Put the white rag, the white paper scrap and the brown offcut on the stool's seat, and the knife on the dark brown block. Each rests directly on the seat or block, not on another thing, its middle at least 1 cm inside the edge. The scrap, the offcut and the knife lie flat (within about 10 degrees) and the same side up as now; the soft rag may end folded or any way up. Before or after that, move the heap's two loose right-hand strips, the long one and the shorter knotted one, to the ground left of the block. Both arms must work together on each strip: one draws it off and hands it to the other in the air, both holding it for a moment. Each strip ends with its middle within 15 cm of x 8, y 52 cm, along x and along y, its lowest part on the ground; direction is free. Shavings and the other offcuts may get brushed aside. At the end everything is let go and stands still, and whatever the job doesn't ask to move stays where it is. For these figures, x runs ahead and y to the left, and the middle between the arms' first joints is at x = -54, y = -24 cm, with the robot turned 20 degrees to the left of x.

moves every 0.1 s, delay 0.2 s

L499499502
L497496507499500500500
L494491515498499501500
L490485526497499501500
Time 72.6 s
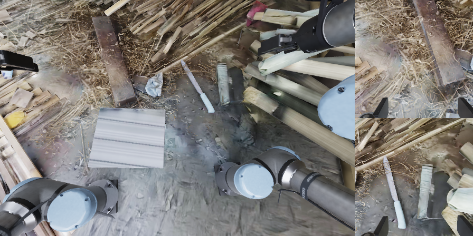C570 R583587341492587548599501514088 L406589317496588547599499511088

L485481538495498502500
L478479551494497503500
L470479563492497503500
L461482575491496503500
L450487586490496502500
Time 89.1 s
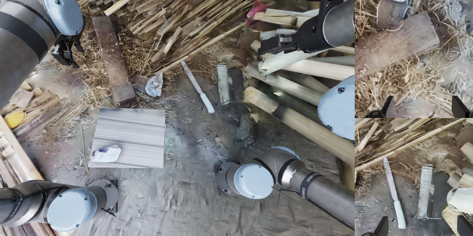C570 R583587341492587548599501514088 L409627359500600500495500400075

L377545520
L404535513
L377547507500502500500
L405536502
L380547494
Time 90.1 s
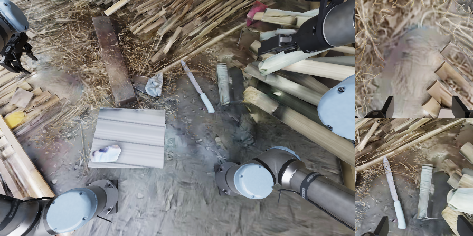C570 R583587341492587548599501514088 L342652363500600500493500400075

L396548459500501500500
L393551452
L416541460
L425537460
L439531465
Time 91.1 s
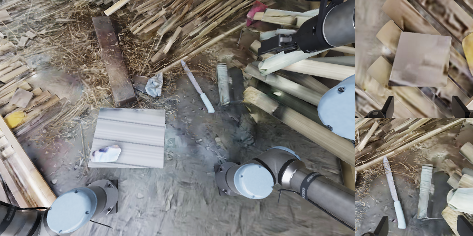C570 R583587341492587548599501514088 L297673344500600500492500400075

L497502498
L498502499
hold
hold
hold
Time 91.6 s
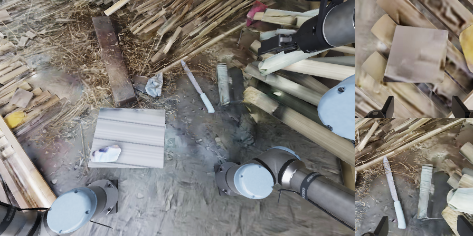C570 R583587341492587548599501514088 L295674344500600500492500400075

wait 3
L499505500500500500460
L498511500500500500460
L497517500500500500460
L496521500
L496524499500500500468
L496525499500500500484
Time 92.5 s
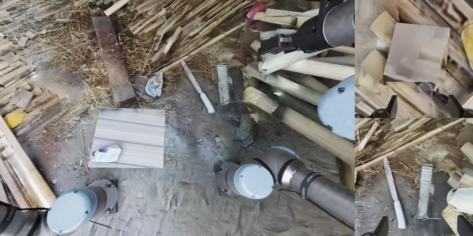C570 R583587341492587548599501514088 L295676344500600500492500400052

L496525499
L497526499
L498526499
L505520497499497500500
L512514495499494500500
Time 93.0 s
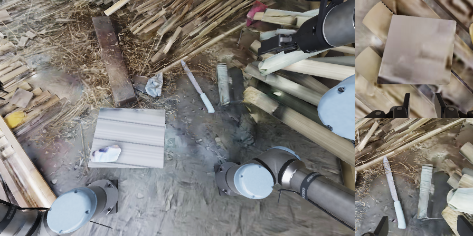C570 R583587341492587548599501514088 L293684344500600500492500400036

L518509494499491500500
L522505494500490500500
L523500494500489500500
L519499495500491500500
L520499495500490500500
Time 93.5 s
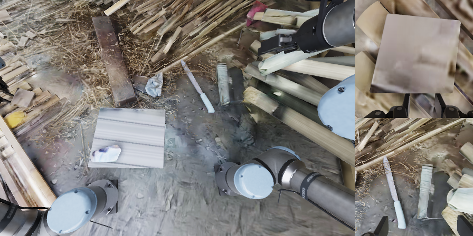C570 R583587341492587548599501514088 L297687342500600500499500400036

L521499496500489500500
L523499496500487500500
L524499496500486500500
L519498497500488500500
L520498497500488500500
